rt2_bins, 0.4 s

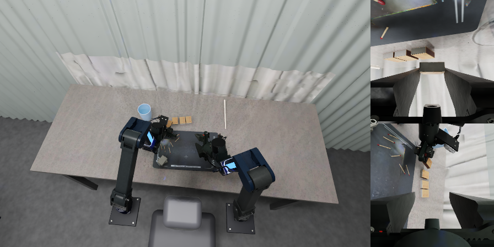R 337 -49 187, 66 60 -46, 52 7 85, 57. L 472 130 60, 78 -22 -59, 28 96 1, 36. Camera -100 -21 1161, 48 3 -88, 6 -100 0

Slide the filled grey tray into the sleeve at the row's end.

0 122 115 138 139 96 123 82 149 131 115 126 127 180 176
